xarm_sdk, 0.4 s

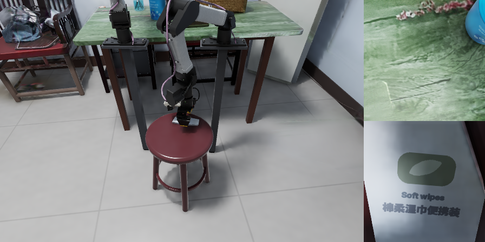R -197 -71 -273, 1 -1 -100, 99 -16 2, 93. L 280 268 314, 47 -2 -88, -2 -100 1, 94. Camera -982 -116 427, 73 7 -68, 7 -100 -2
right.set_servo_cartesian([-197.3, -70.9, -273.2, 179.1, 0.5, 80.8])
right.set_gripper_position(837)
left.set_servo_cartesian([280.2, 268.0, 313.6, 179.2, -28.0, -0.8])
left.set_gripper_position(848)

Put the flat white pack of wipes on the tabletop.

right.set_servo_cartesian([-199.3, -67.5, -287.2, 179.8, 0.5, 81.4])
right.set_gripper_position(846)
left.set_gripper_position(850)
